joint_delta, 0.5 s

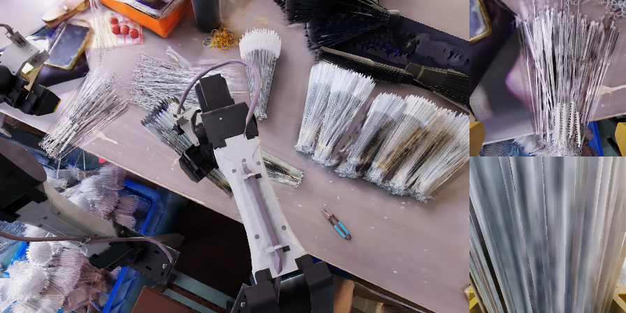R joints 42 112 98 -70 -18 -24, 256 113 137, -15 29 -95, 90 -35 -25, 60. L joints 61 118 108 -78 19 71, 243 521 147, 30 -11 -95, -19 -98 6, 93. Camera 150 -2 784, 21 8 -97, 42 -91 1

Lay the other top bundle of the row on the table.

R583601632456436428460 L499481511495504504501
